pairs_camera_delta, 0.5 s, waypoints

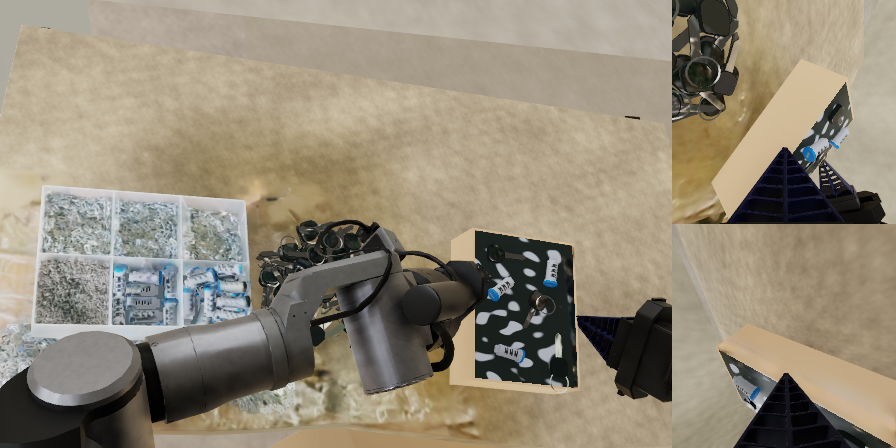R 318 124 986, -49 -31 82, -20 95 24, 0. L 159 95 942, 40 0 92, 66 -69 -29, 0. Camera 870, 34 -40 -85

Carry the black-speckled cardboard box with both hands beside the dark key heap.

R: position x=-13 y=+17 z=+18 rotation rx=-1.8 ry=-1.4 rz=-0.9 | L: position x=+9 y=+21 z=+17 rotation rx=-2.4 ry=+2.8 rz=+0.2
